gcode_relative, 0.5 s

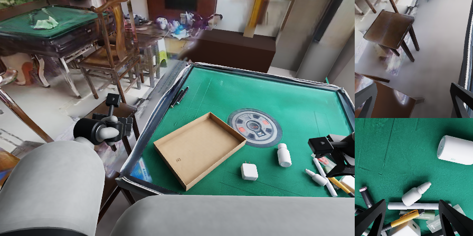R 343 -391 106, 1 16 -99, 100 -3 1, 63. L 519 311 104, 74 14 -66, 1 -98 -20, 89. Base. Camera 59 57 605, 70 2 -72, 2 -100 -1

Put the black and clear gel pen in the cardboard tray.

T1 G91 G1 X-49.6 Y-18.7 Z-8.4 A3.5 B-0.5 C19.4 S49.0
